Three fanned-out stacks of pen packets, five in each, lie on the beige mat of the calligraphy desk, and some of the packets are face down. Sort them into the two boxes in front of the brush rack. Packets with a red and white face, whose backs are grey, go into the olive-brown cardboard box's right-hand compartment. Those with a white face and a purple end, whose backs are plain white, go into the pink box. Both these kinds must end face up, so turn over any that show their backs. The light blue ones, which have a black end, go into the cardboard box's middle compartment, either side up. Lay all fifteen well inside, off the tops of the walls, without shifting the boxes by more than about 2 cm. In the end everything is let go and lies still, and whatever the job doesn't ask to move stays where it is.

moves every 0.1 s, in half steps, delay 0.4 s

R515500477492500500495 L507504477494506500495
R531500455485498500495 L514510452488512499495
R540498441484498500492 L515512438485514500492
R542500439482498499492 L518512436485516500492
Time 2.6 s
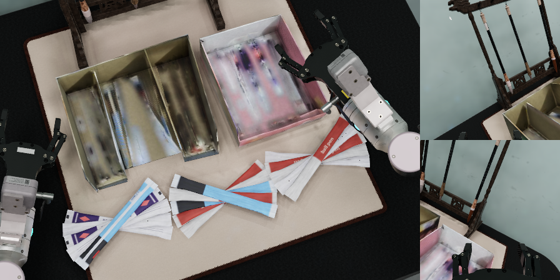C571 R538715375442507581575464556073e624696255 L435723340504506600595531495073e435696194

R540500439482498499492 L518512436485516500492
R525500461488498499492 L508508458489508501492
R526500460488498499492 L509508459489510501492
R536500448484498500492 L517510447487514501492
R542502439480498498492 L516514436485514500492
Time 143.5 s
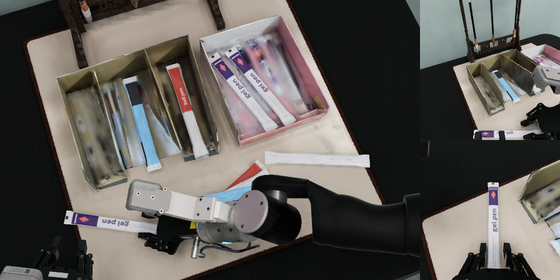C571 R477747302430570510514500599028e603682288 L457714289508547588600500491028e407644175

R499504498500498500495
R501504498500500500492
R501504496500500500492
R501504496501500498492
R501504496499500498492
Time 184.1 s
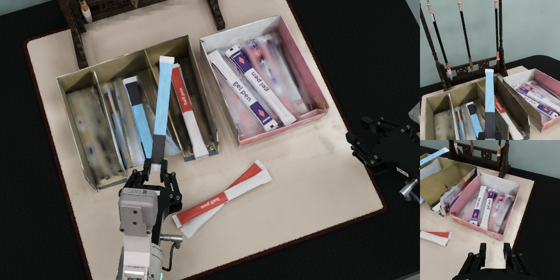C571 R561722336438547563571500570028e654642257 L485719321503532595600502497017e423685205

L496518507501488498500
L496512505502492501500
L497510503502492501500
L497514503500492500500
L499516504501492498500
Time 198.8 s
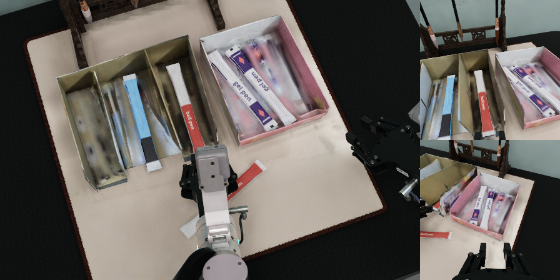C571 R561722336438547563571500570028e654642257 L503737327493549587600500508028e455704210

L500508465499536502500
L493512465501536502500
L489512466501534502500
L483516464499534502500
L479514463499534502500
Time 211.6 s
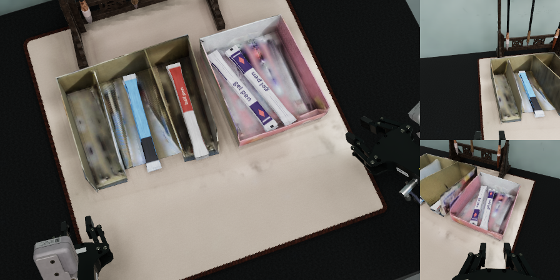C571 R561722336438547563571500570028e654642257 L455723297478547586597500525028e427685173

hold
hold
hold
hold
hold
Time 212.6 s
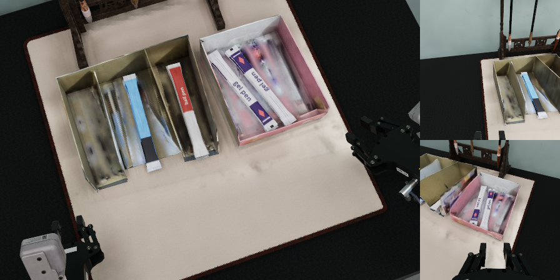C571 R561722336438547563571500570028e654642257 L453721297478547585597500525028e425683173

hold
hold
hold
hold
hold
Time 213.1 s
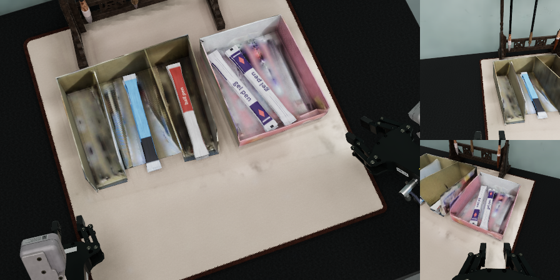C571 R561722336438547563571500570028e654642257 L453721297478547585597500525028e425683173

done
